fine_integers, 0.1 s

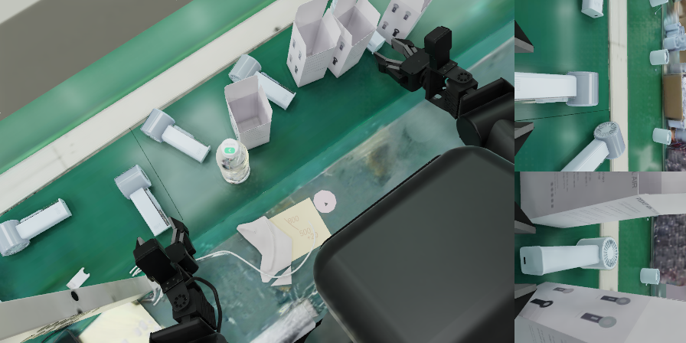R 380 -430 44, 88 3 -47, 3 -100 1, 49. L 327 234 84, 82 -1 -58, -1 -100 0, 67. Camera 173 91 950, 16 -11 -98, -58 -82 0
37999,-43022,4394,-26842,-493,-16066,4931,32725,23430,8434,27828,-183,14423,6689

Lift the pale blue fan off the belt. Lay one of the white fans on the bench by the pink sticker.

38007,-43009,4402,-26850,-489,-16057,4876,33629,23464,7146,27818,-194,14454,6658
